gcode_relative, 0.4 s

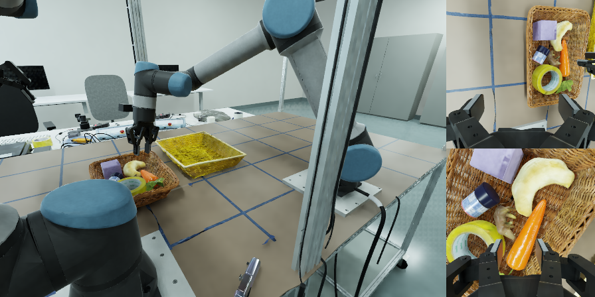R 424 199 139, -4 20 -98, 46 -87 -20, 40. L 406 501 327, 0 -36 -93, 1 -93 36, 85. Camera -343 355 440, 77 -52 -38, -56 -83 0

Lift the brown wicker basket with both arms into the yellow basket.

T1 G91 G1 X-16.9 Y-64.3 Z-10.5 A5.9 B5.1 C-19.1 S39.7
T2 G91 G1 X0.0 Y0.0 Z0.0 A0.0 B0.0 C0.0 S84.9
